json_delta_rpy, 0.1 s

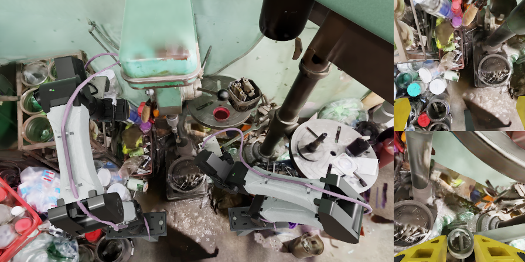R 224 -77 496, 80 1 -60, 25 -91 32, 24. L 281 268 691, 46 -1 -89, 1 -100 2, 94. Camera -138 14 1245, 52 -3 -85, -6 -100 0

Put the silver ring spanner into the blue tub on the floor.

{"right": {"position": {"x": 3.6, "y": -12.5, "z": -19.0}, "rotation": {"roll": 0.1, "pitch": 2.3, "yaw": -2.3}, "grip": 0.14}}
